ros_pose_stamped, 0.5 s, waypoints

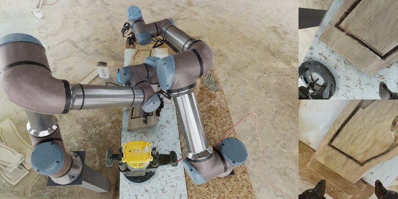R 783 8 110, 34 -5 -94, -45 87 -21, 87. L 203 -50 116, -53 3 -85, 56 -74 -38, 88. Camera -188 -8 990, 51 -3 -86, -5 -100 1
right_pose: {position: {x: 0.7835, y: 0.0080, z: 0.1103}, orientation: {x: -0.250, y: 0.952, z: -0.067, w: 0.163}}
right_gripper: {position: 0.0871}
left_pose: {position: {x: 0.2032, y: -0.0496, z: 0.1155}, orientation: {x: -0.897, y: -0.343, z: 0.253, w: 0.115}}
left_gripper: {position: 0.0876}

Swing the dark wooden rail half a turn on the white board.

right_pose: {position: {x: 0.8125, y: 0.0121, z: 0.0939}, orientation: {x: -0.282, y: 0.942, z: -0.070, w: 0.168}}
right_gripper: {position: 0.0873}
left_pose: {position: {x: 0.1987, y: -0.0605, z: 0.1044}, orientation: {x: -0.878, y: -0.383, z: 0.257, w: 0.129}}
left_gripper: {position: 0.0874}
